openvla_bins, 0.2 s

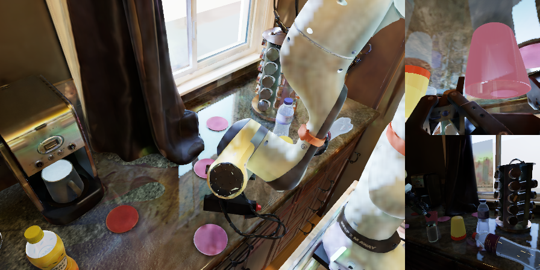R 92 113 881, 14 8 99, -98 -11 14, 76. Camera 749, 0 -75 -66

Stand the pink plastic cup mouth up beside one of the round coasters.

128 128 128 128 128 128 104
